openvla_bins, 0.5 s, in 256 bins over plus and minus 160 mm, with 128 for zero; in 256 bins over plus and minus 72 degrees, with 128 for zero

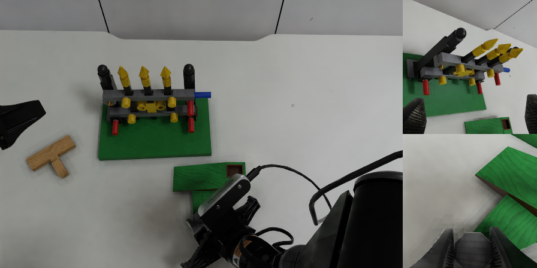R -4 152 680, -53 -19 82, 72 -62 32, 24. L -249 -25 521, 55 -43 72, 73 -16 -66, 69. Camera 700, 0 -47 -89

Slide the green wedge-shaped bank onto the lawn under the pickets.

128 126 127 129 128 129 30 128 128 128 128 128 128 179
